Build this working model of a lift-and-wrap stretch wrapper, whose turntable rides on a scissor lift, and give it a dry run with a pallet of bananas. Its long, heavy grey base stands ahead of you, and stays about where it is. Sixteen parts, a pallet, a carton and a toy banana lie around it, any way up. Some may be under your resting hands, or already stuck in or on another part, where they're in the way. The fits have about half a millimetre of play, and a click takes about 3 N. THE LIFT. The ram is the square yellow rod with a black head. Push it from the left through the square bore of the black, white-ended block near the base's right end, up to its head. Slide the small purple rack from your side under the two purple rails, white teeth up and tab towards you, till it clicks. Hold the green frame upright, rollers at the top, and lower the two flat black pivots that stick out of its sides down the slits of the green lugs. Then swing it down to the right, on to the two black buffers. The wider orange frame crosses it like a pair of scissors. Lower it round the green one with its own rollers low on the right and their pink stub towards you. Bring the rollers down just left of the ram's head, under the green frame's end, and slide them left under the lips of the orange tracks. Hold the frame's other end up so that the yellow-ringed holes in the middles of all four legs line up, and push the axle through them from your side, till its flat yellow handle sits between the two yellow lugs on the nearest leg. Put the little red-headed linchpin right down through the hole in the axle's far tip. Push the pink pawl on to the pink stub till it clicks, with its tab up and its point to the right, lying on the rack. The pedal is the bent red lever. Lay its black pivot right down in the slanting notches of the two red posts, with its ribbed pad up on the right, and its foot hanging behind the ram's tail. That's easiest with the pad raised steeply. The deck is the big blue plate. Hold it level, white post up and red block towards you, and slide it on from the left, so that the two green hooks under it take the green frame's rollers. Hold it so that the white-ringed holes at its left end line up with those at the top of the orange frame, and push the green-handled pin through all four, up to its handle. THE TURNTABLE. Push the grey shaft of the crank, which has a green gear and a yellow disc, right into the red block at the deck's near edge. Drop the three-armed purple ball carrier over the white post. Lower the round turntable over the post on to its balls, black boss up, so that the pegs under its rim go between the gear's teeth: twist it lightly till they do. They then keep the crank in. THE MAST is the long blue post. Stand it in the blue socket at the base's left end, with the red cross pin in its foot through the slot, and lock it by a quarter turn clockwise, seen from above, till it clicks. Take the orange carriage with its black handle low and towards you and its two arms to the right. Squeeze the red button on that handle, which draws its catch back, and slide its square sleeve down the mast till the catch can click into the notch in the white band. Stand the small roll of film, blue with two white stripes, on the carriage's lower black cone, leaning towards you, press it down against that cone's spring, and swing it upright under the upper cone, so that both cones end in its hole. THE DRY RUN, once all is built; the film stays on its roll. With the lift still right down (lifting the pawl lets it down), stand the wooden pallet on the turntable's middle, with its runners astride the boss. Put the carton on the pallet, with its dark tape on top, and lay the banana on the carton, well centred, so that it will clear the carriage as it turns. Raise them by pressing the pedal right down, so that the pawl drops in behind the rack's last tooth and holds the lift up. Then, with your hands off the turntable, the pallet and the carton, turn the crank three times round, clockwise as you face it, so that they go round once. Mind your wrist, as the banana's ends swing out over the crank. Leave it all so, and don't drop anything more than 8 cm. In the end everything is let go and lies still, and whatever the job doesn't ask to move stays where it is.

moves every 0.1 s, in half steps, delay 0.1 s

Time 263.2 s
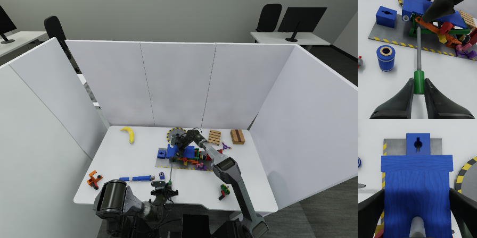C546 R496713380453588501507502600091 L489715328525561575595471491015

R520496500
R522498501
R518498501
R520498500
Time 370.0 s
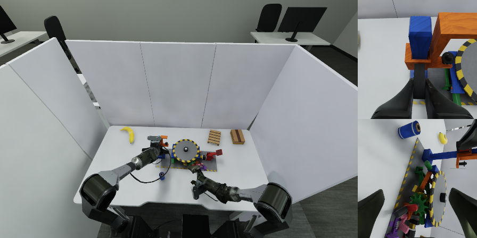C546 R519705337438551560478415549099 L470695374504578563600502492014

L500508500
L502508499
L502508499
L500506500
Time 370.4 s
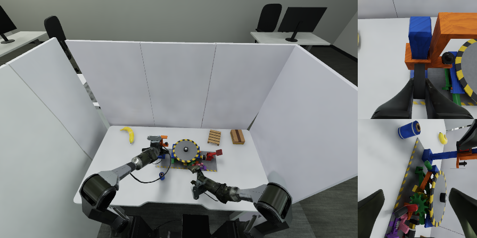C546 R519705337438551560478415549099 L470695374503578563600502492014

L500506500
L502506499
L502506499
L502506499
L500504500
L500504500
L502504499
L502504499
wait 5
L499506498
L497508499
L497508499
L497508497
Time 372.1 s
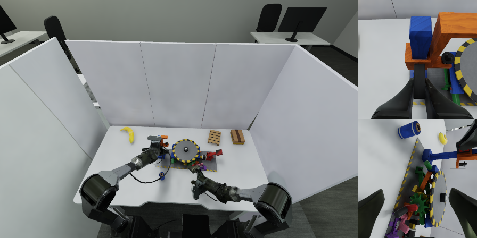C546 R519705337438551560478415549099 L471695374504577563600502491014

L497508497498500501517
L497508497498500501517
L497508497498500501513
L490504498
